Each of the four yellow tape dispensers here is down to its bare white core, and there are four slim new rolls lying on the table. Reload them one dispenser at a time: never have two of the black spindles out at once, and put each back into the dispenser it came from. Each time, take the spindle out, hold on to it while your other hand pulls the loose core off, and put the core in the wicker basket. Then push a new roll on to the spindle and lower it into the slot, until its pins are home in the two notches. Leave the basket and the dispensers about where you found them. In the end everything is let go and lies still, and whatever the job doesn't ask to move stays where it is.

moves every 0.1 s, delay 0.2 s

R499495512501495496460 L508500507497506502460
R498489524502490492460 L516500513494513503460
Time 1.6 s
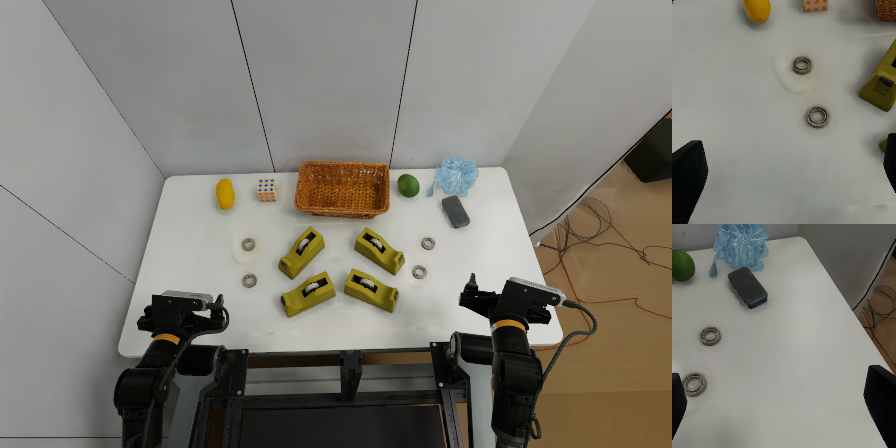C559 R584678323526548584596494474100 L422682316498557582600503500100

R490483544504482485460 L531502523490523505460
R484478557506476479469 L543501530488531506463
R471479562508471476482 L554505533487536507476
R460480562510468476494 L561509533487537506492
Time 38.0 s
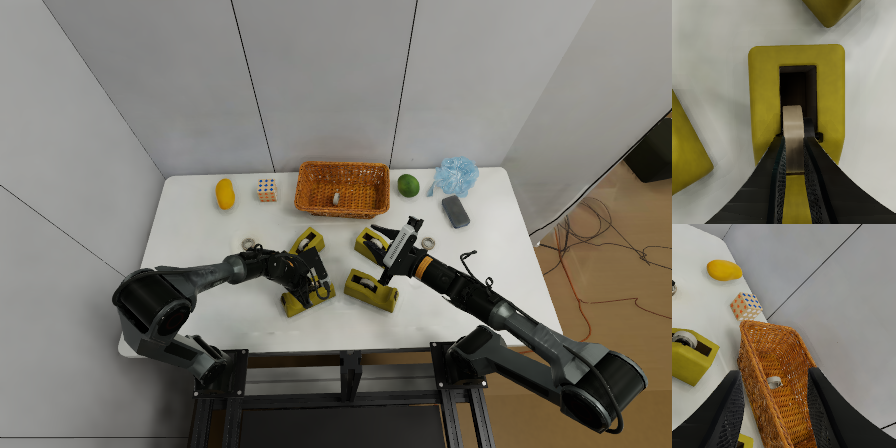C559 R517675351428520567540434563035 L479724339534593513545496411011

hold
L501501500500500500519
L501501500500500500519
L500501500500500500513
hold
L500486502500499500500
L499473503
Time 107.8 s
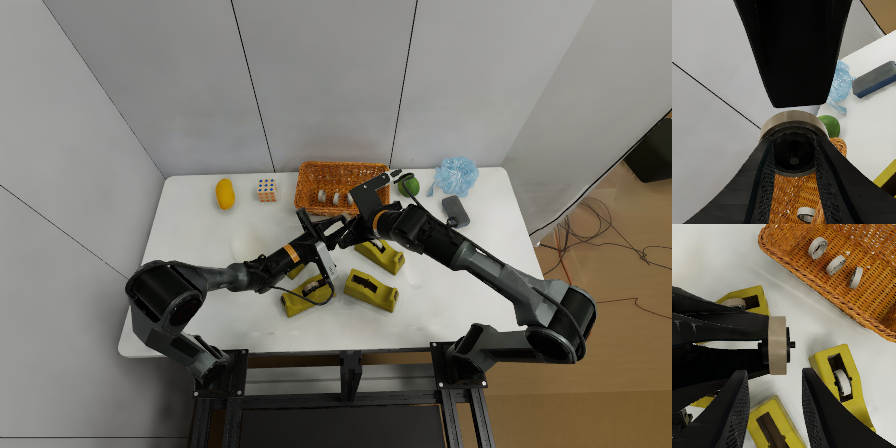C559 R508674359460576552580501560029 L502681363579503561543568441023

hold
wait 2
R499505505
R497510509
R495513511
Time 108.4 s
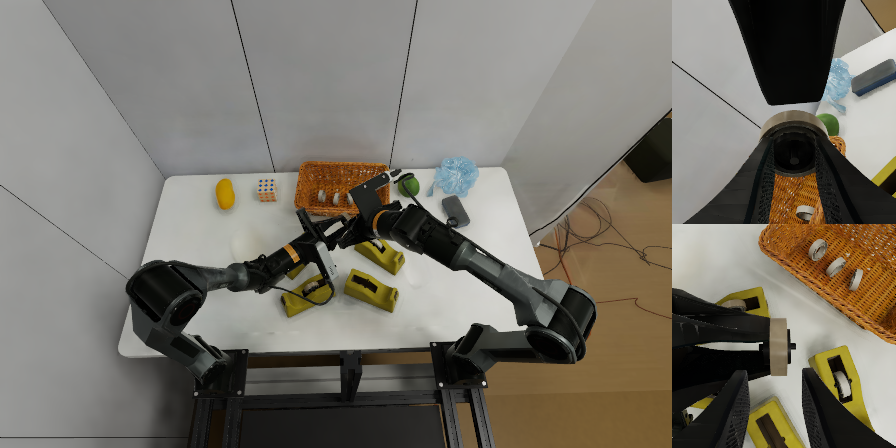C559 R508674359460575552579501561029 L502681363579503561543568441023

R494515511
R495512507
R497507504
R498504501
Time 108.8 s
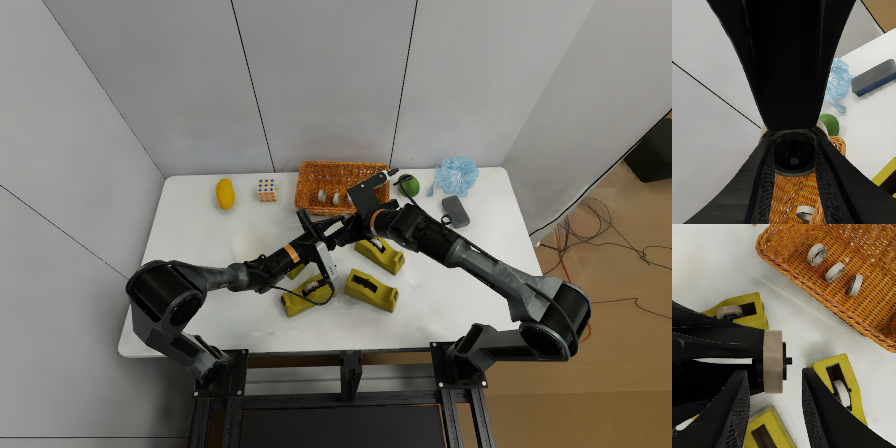C559 R506677362460575553579500561029 L502681363579503561543568441023

R499504501
R499504501
R499504501
R499503501
hold
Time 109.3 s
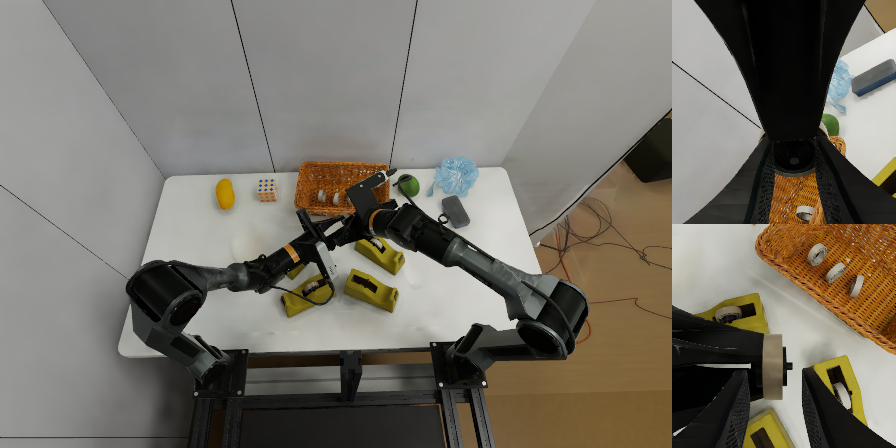C559 R506677362460575552579500561029 L502681363579503561543568441023

hold
hold
hold
hold
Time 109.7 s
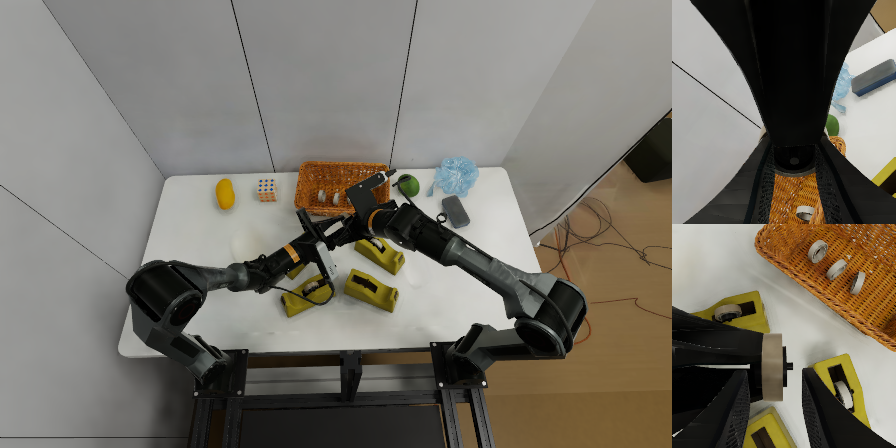C559 R506678362460576552579501561029 L502681363579503561543568441023

R500499500501501500471
R500500500501500500471
R499500500500500500487
R500500500500500500491
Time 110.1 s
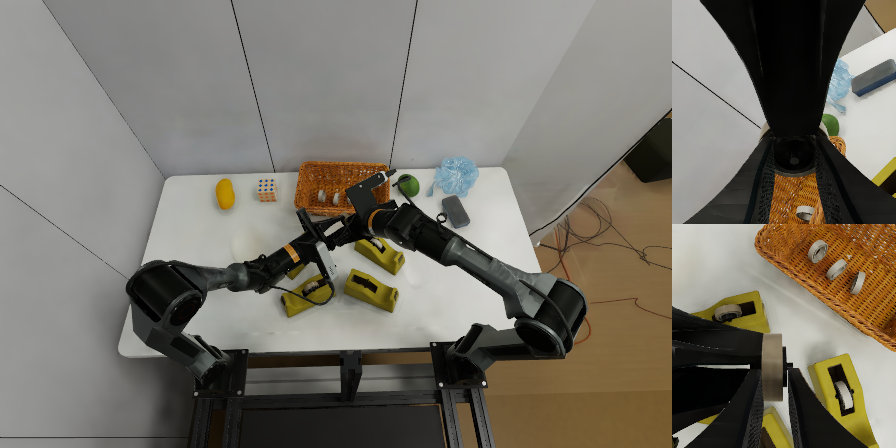C559 R506678362460575552580501560010 L502681363579503561543568441023

R500500499501500499491
R499500499500500499491
hold
hold
hold
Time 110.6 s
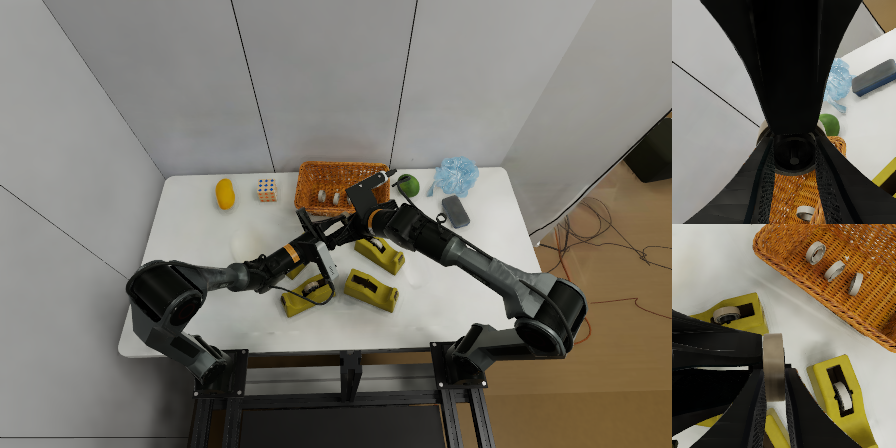C559 R506678363460575553580501560010 L502681363579503561543568441023

hold
L500499499500501500524
L499500499500500500524
L499500500500500500518
hold
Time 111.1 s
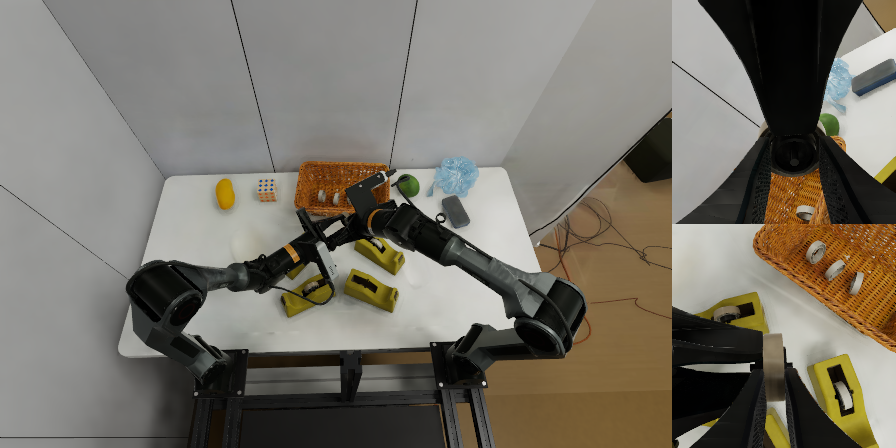C559 R506678363461576552580500560010 L503681363579503561543568441044

R508500505500499501491 L490500494
R515501509 L482499488
R522513501498494500491 L469497481497497503500
R526523491496489500491 L459493477495494505500
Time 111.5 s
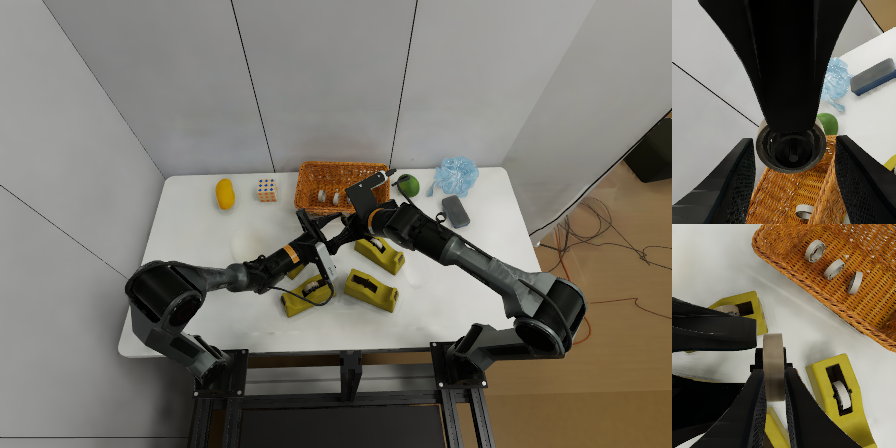C559 R508679364461576552580500560010 L500682361579504561543568441045

R521535472495482497491 L453491478492491508489
R514541460495478494491 L450492481490490509489
R510546454495475492491 L456495485491491508494
R510548454495475491491 L463498488493493507500
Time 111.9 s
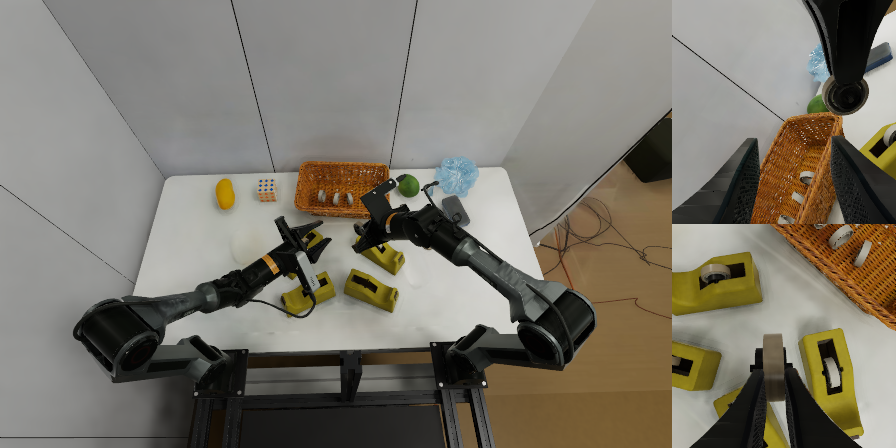C559 R515690357457582539569502573010 L487676353573511567544568441035

R508551463497478492491 L477502493495496505500
R506553471499481493491 L488504497497498502500
R503545485502488495491 L495504499
R501539493503494497491 L497503499
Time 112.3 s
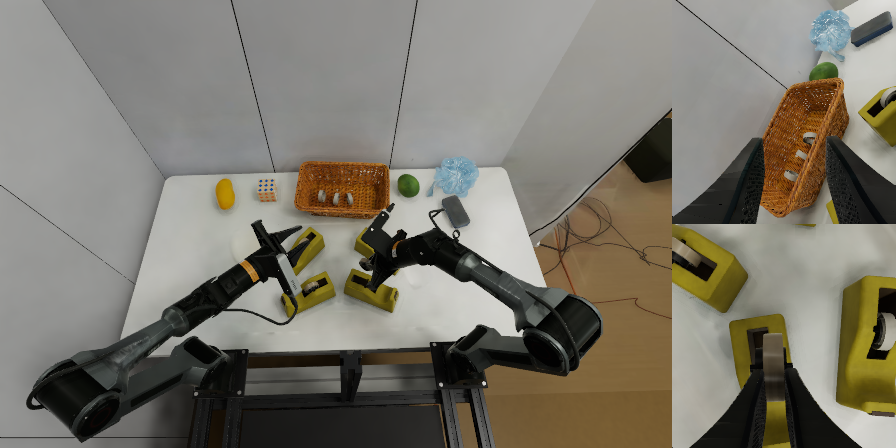C559 R519707343458588522547499589010 L478675350569519570542567440035

R500523499503498500491 L497502499
R500511501 L498501500
R500503501
hold
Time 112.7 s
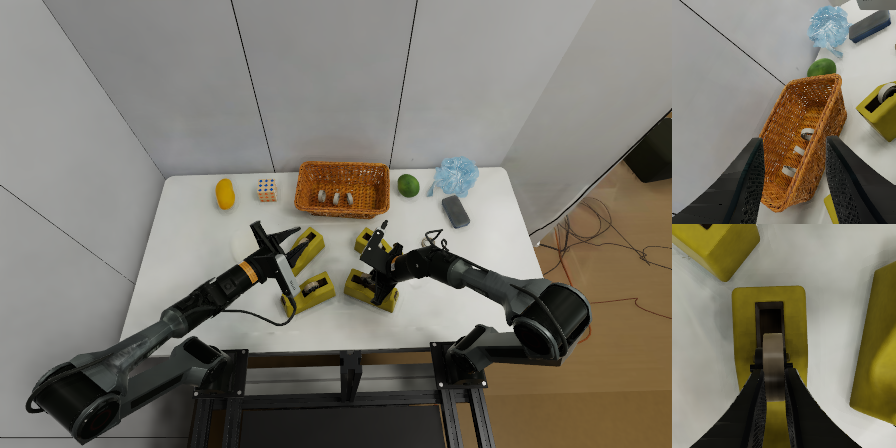C559 R520716341459589522540496591010 L478676350569519570543567439035

R501502500
R501502499
hold
hold
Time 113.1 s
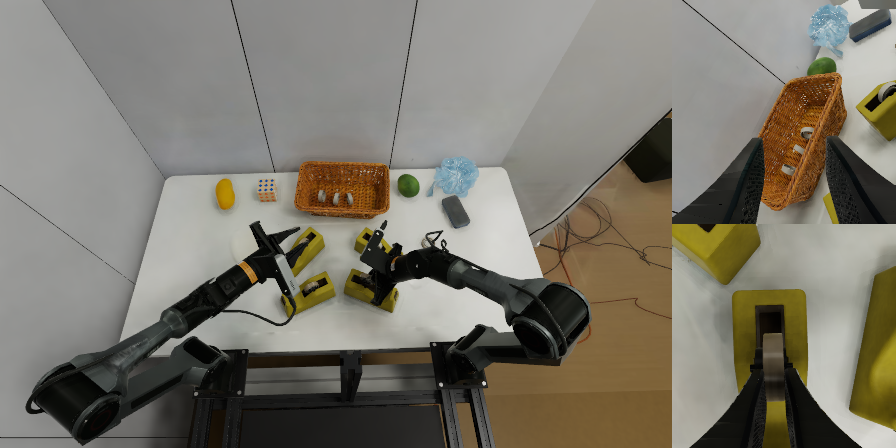C559 R520716341459588522541496591010 L478676350569519570543567439035

hold
hold
hold
R500502500499500499491
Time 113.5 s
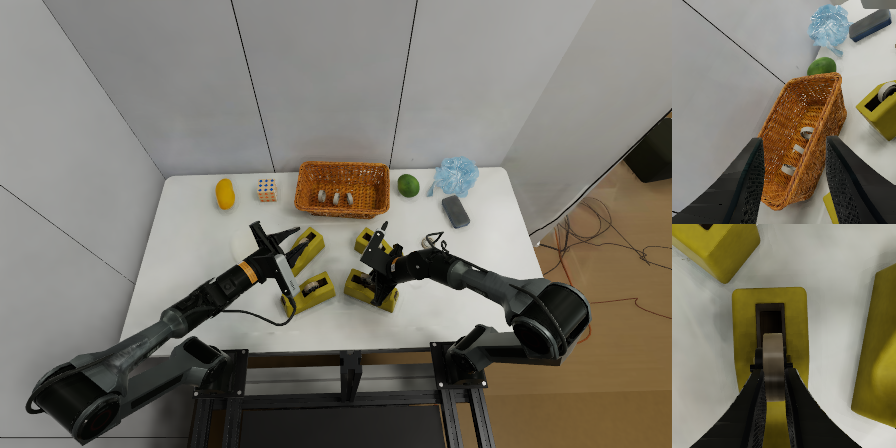C559 R520717341459588522541496591010 L478676350569519570543567439035

R500504501
R500506501498500498491
R500506501
R499503501
R499501502
R499500502
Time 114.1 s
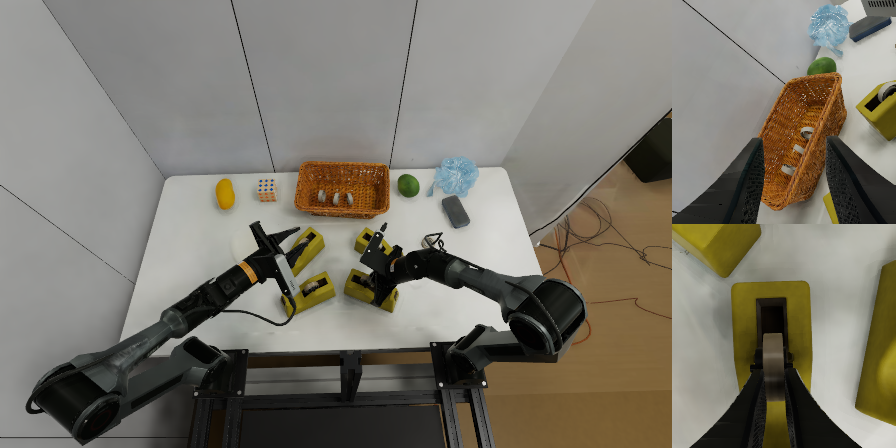C559 R520718341460589521541497591010 L478676350569519570543567439035

R499500502
R499499502
R499499502
R499499502
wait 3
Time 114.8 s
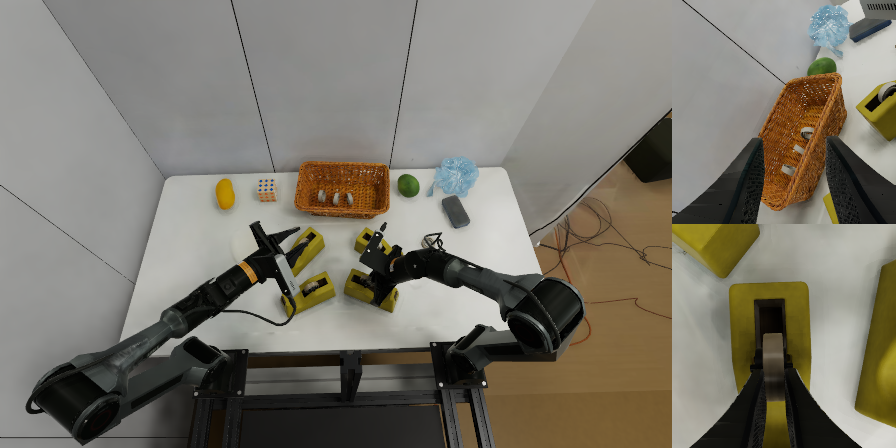C559 R520718341460589521541497591010 L478676350569519570543567439035

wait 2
R500503500498500499491
R500505500
R500505499497500499491
R500505498
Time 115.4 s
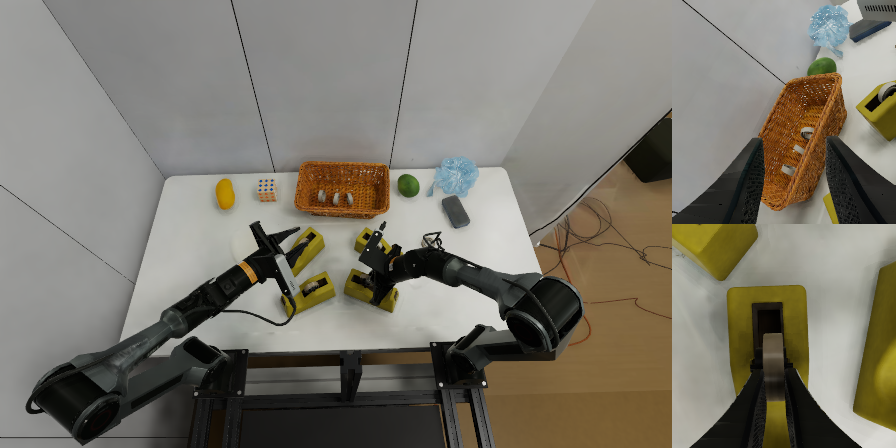C559 R519719342461590520541497591010 L478676350569519570543567439035

R500505498498500499491
R500505498498500498491
R500506499497500498491
R501509499496500498491
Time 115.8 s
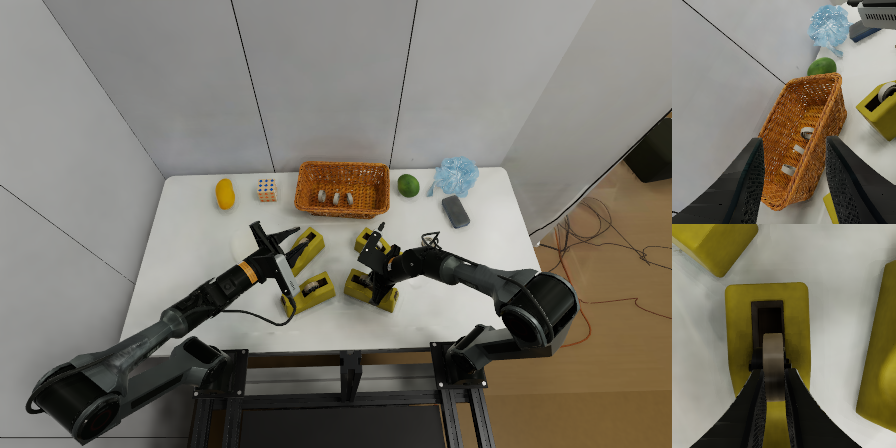C559 R519720342462590519541498591010 L478676350569519570543567439035

R500500500500500500491
R500500500
hold
hold
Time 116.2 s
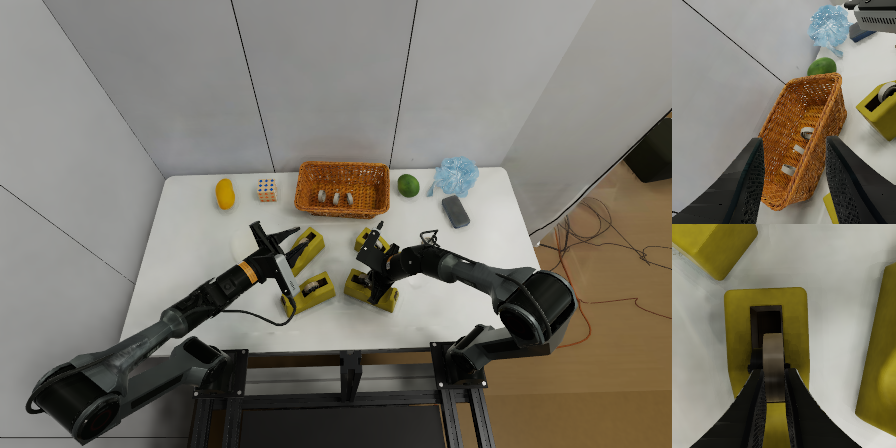C559 R519720342462591519541499591010 L478676350569519570543567439035

R501499500
R501498500
R501496500
R501495500
R500495499
R500495499
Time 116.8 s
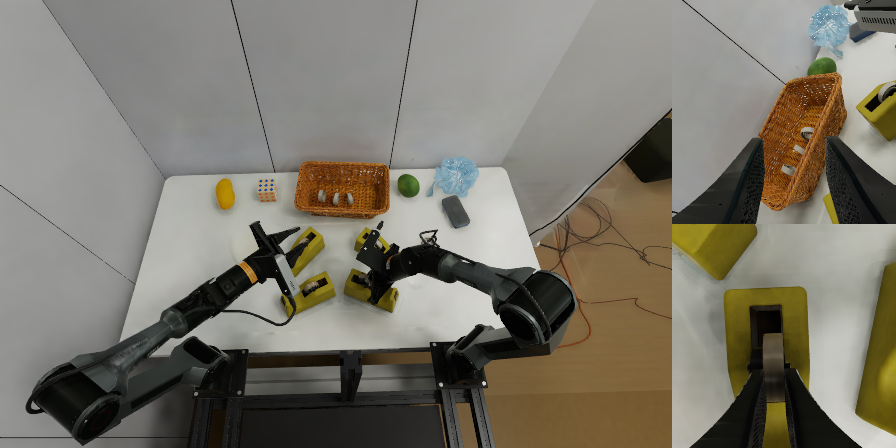C559 R519720342463591518541499591010 L478676350569519570543567439035

R501496497501500502491
R502497495502500503491
R502497496
R502498497
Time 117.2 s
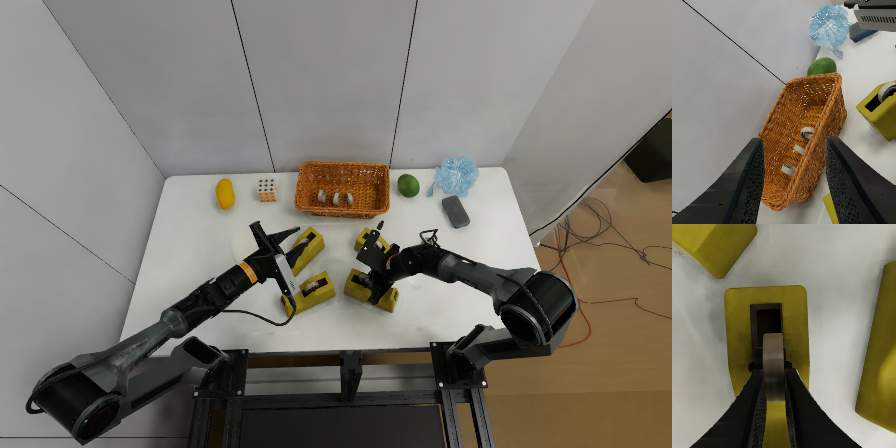C559 R519719342462591519541498591010 L478676350569519570543567439035

R501498499
R501498500
R501498500
R501498500
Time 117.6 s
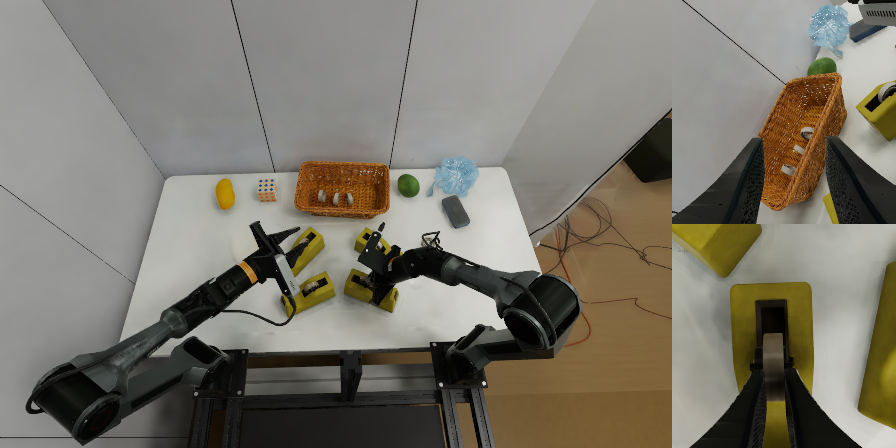C559 R519719341461590519541498591010 L478676350569519570543567439035

hold
hold
R501500501
R502500501
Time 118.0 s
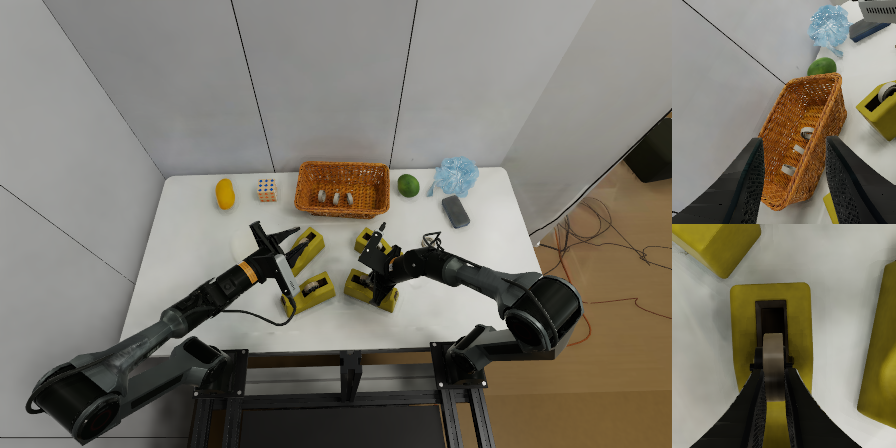C559 R520719341461590520541498591010 L478676350569519570543567439035

hold
hold
hold
hold
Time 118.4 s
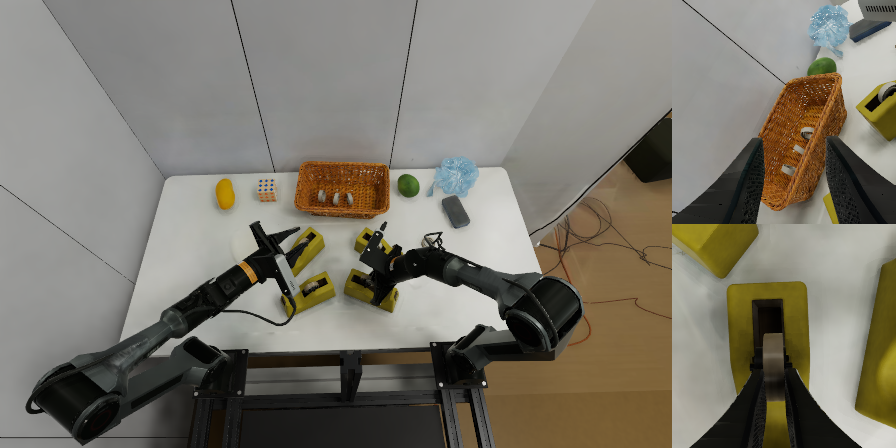C559 R520719341460590520542498591010 L478676350569519570543567439035

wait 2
R500502499499500499491
R500504499
R500505500498501499491
R499506500
R500507500498500498491
R499507500498500498491
R499508500497500498491
R498509501497500497491
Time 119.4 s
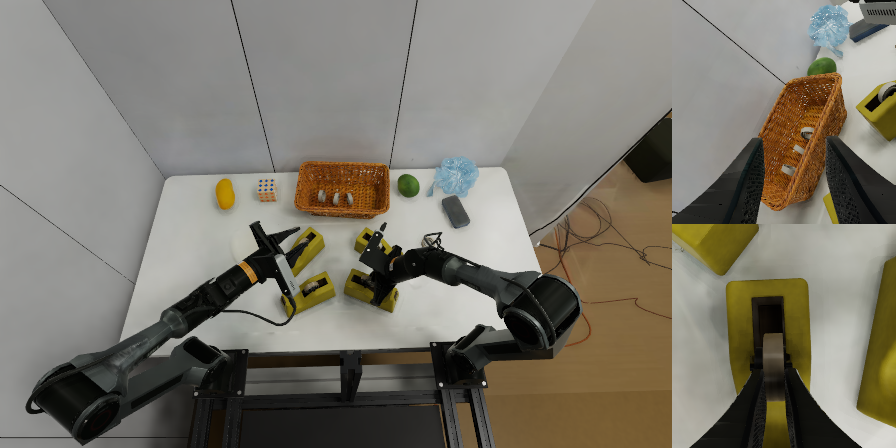C559 R520720341461590519542499591010 L478676350569519570543567439035

R498509501497500497491
R498509502497500497491
R498510502497499497491
R498510501497499497491
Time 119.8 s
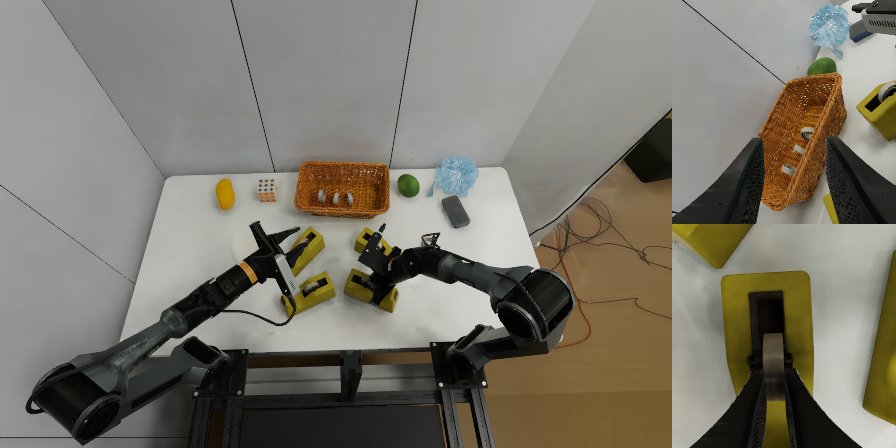C559 R520723341464592516543501590010 L478676350569519570543567439035

R498509501497499498490
R499507500
R499505499
R499503499
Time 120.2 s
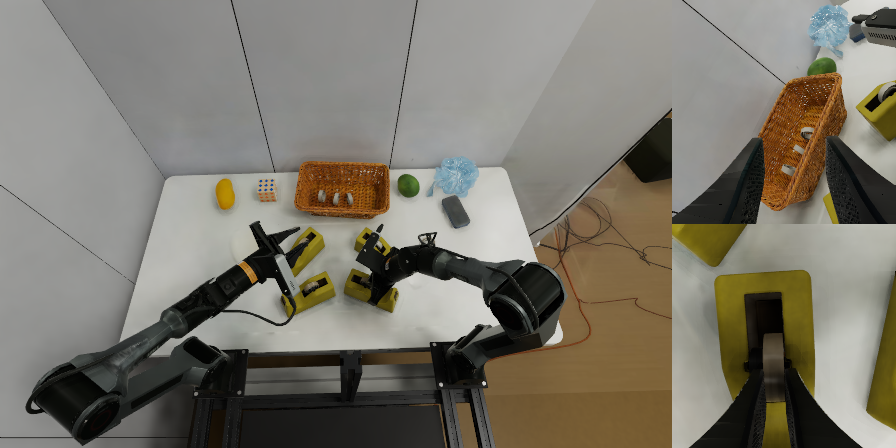C559 R520725342465593514542502590010 L478676350569519570543567439035

R499503499
R499503499
R499503499
R499503499
R500503499
R500500500500500500490
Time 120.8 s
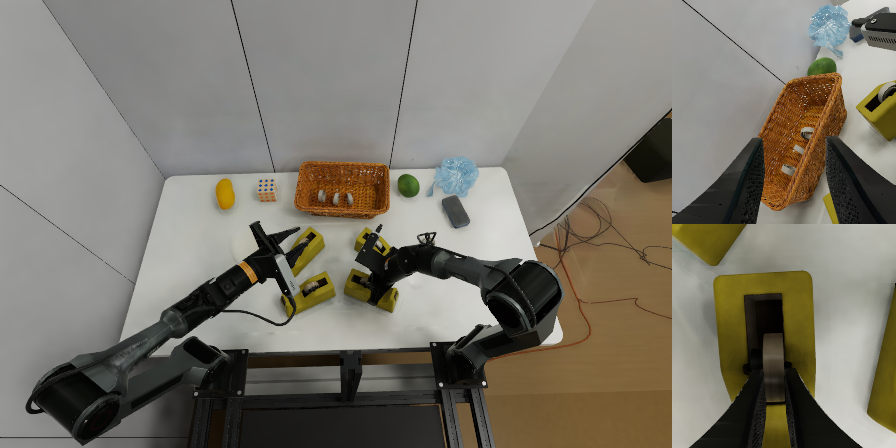C559 R520725342465593514542502591010 L478676350569519570543567439035

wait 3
R500500500500500500518
R500500500500500500518
R500500500500500500513
hold
R500487502
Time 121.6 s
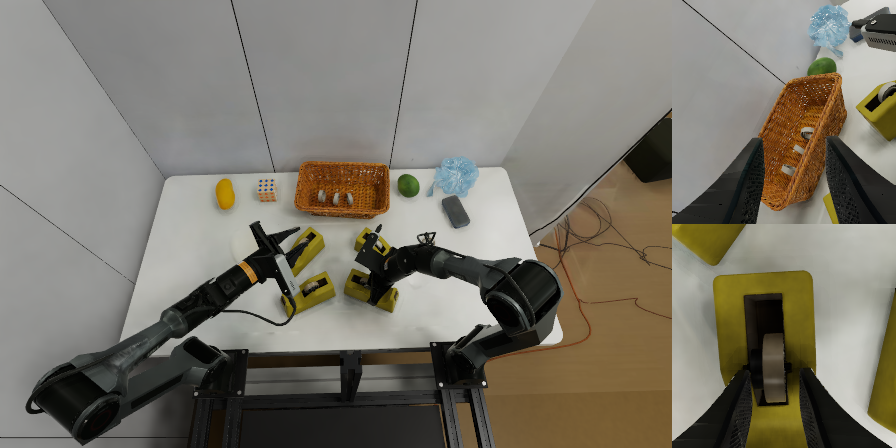C559 R520725342466593514542502591027 L478676350569519570543567439035

R501475503
R509470522501504501500
R518471541502508501500
R524485556503510501500
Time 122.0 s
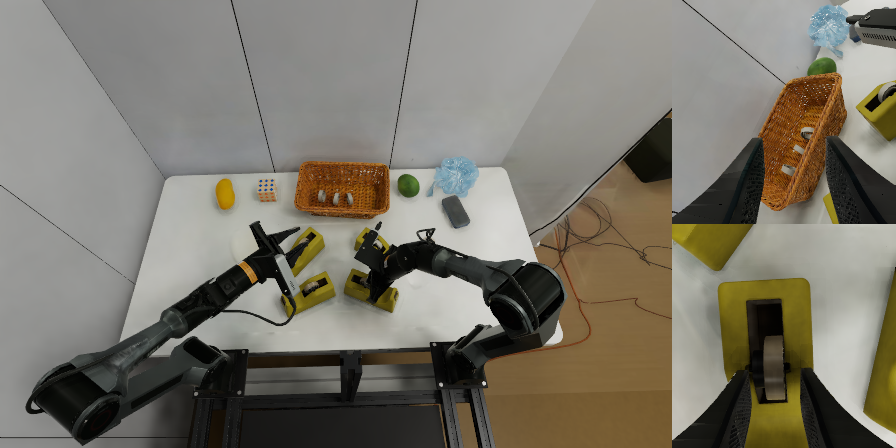C559 R520720343466593513543503590027 L478676350569519570543567439035

R526497562503511501500
R523505553501508501500
R518505543501506502500
R510502525501503501500
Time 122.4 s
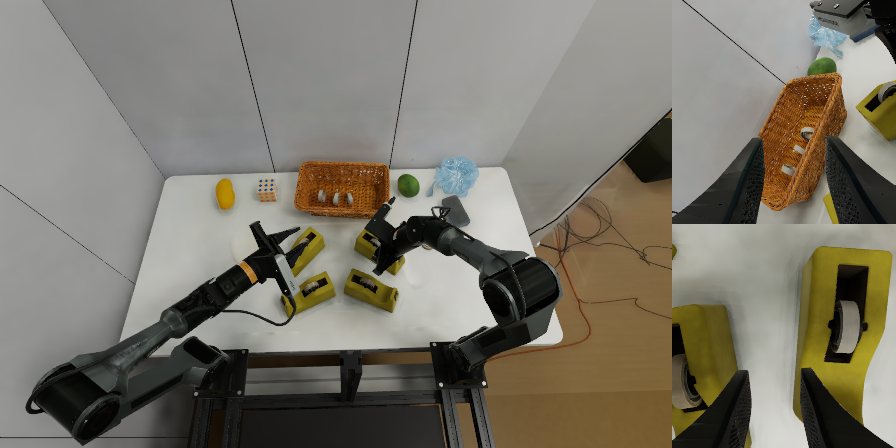C559 R527718363467592520554502584027 L478676350569519570543567439035

R504500511
R501499503
R501498502
R501498502
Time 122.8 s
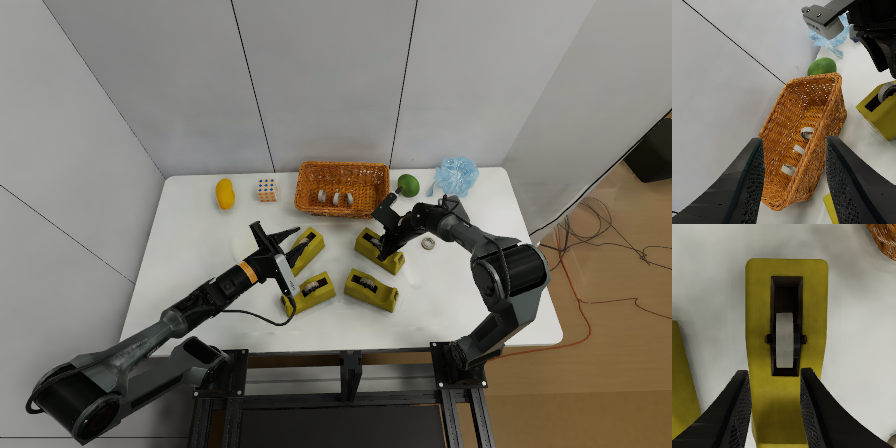C559 R529719369466592521557502582027 L478676350569519570543567439035

R501498502
R500498502
hold
hold
hold
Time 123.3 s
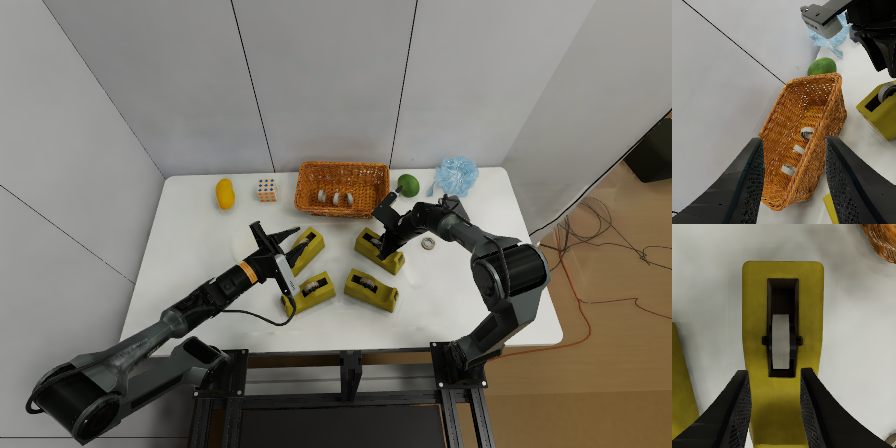C559 R529718369466592522557501582027 L478676350569519570543567439035

hold
R499508504500502501500
R498516509500504501500
R497519510500504500500
R496518510501503500500
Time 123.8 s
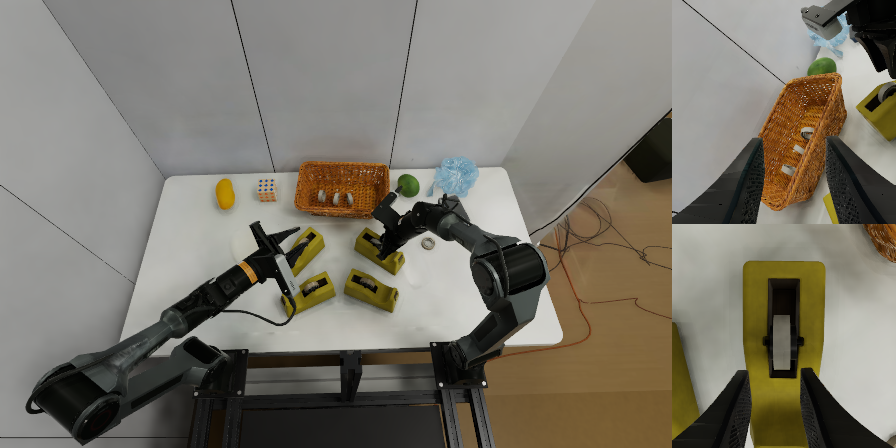C559 R529721370466592520557503582027 L478676350569519570543567439035

R496511507
R497504505
R498500503
R498500503
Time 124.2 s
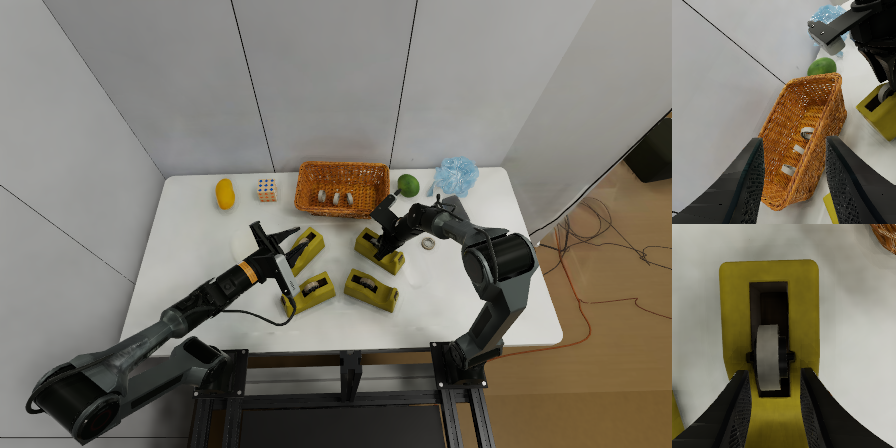C559 R529725372467592521560503580027 L478676350569519570543567439035

R498500503
R498499502
R498499502
hold
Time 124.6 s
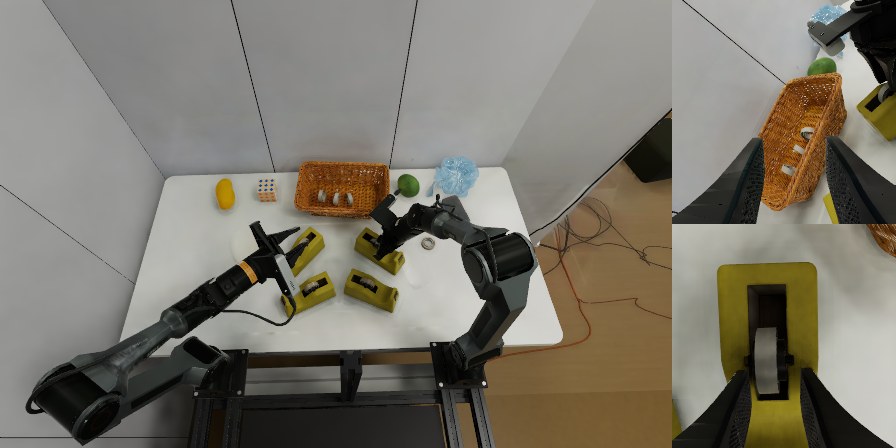C559 R529725372467592522560503580027 L478676350569519570543567439035

hold
hold
R500500500500501500473
R500500500500501500473
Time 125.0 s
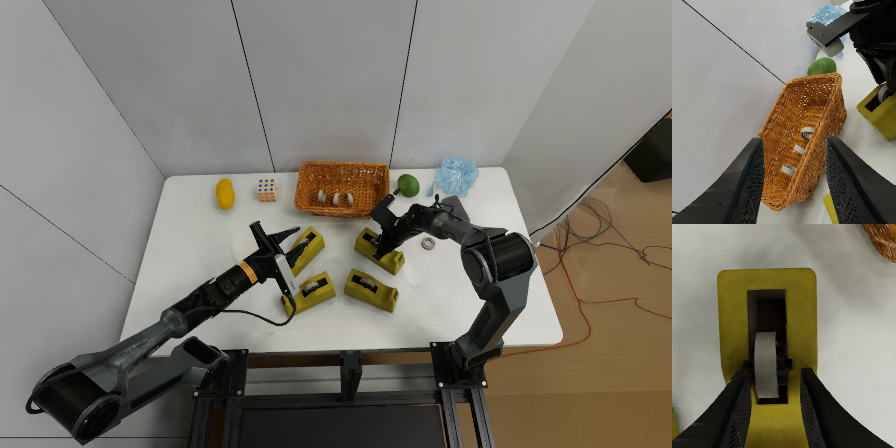C559 R528725372467592522560502580027 L478676350569519570543567439035

R500501500500500500487
R500501500500500500491
R500501500500500500491
R500501500500500500491
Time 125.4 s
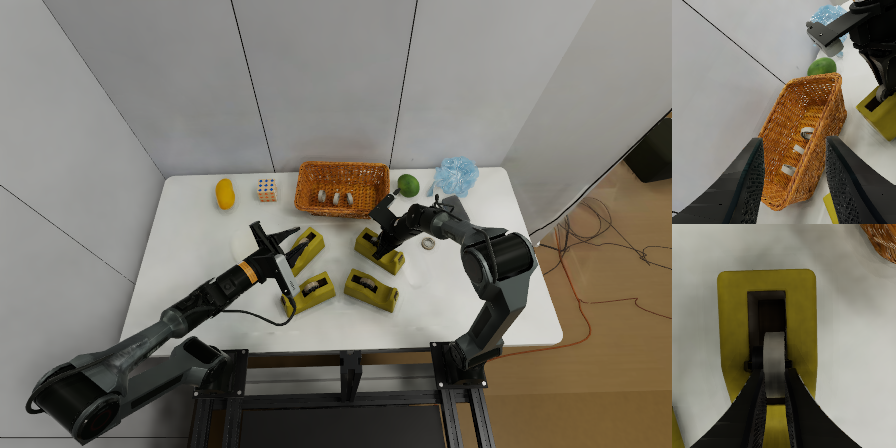C559 R528725372467592522560502580010 L478676350569519570543567439035

R501497499501500500491
R500493499502500501491
R500486499504500501491
R501479499506500502491
R501473498507500503491
R501470498508500503491
R499463498507501503491
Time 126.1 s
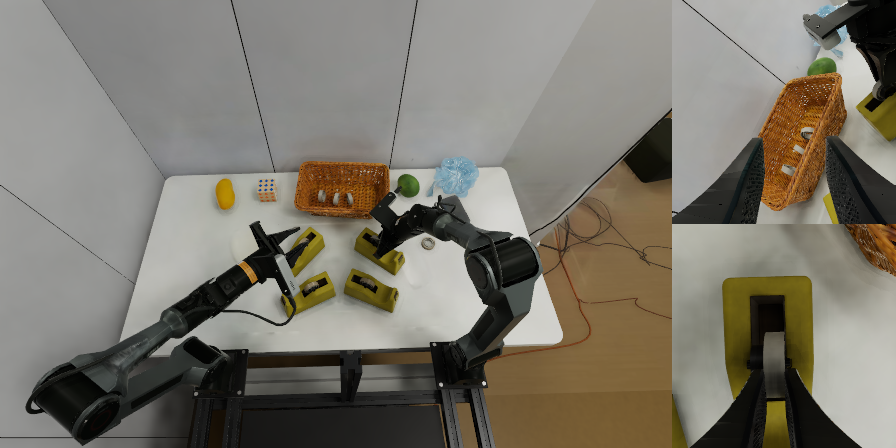C559 R528720372465590527560499580010 L478676350569519570543567439035

R498457499505503503491
R489449494504507505491 L509502503501501499500
R479442490504509507491 L518505507502503498500
R468442484505512509491 L527505510504505496500
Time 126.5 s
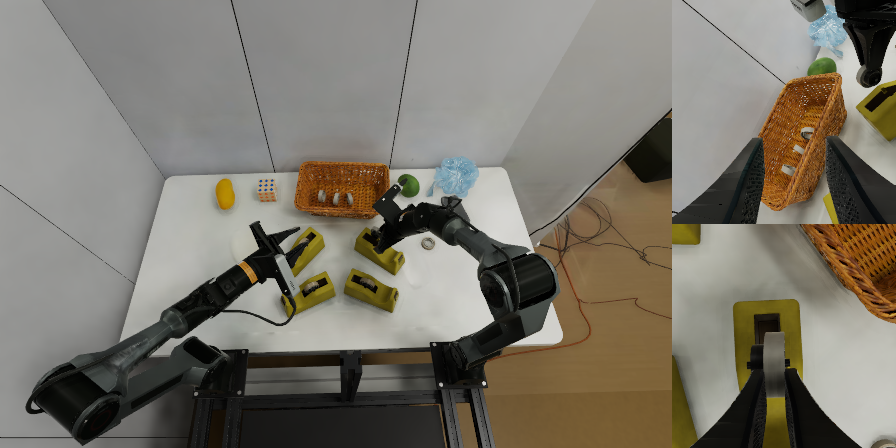C559 R527708373462586535564496577010 L478675350569518570544567440035

R462444481505514510491 L532507512505506494500
R462449480505513509491 L534505513507507493500
R465452481505513508491 L534502513508508492500
R474460484504510505491 L533501512508507493500
